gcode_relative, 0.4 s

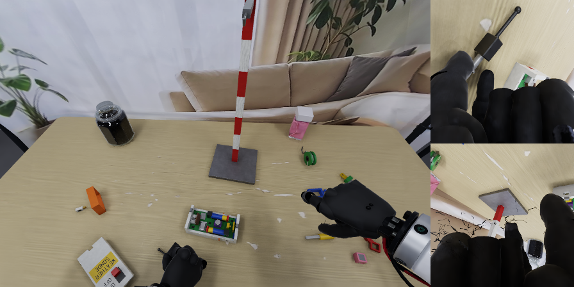R 342 -238 195, 9 40 -91, -95 -24 -20, 41, tips 3 -122 207, 14 -167 199, -4 -128 129, 4 -129 100, 23 -132 101. L 270 83 21, 14 22 -97, 85 -52 1, 20, tips -11 147 192, -1 166 184, -21 139 96, -6 135 87, 10 128 81. Camera 161 -12 621, 68 1 -74, 0 -100 -1

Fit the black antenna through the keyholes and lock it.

T1 G91 G1 X0.0 Y0.0 Z0.0 A0.0 B0.0 C0.0 S44.8
T2 G91 G1 X0.7 Y1.9 Z-4.8 A0.0 B0.0 C0.0 S24.4
